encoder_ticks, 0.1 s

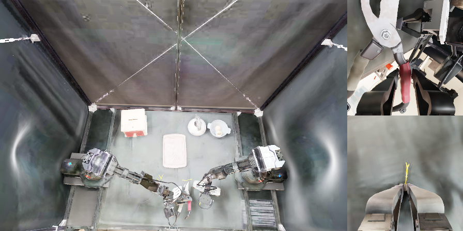R joints 9 8 47 54 34 -111, -143 -165 14, -48 14 -87, 28 96 1, 4. L joints -15 21 21 12 -12 49, -167 -78 110, -28 -83 -49, 34 -56 76, 19. Camera -215 21 1247, 44 -1 -90, 2 -100 2
2149,2135,2579,2660,2431,780,4,1881,2292,2293,2183,1907,2611,19

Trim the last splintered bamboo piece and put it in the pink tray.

2161,2084,2602,2663,2403,805,0,1883,2304,2296,2187,1892,2609,0
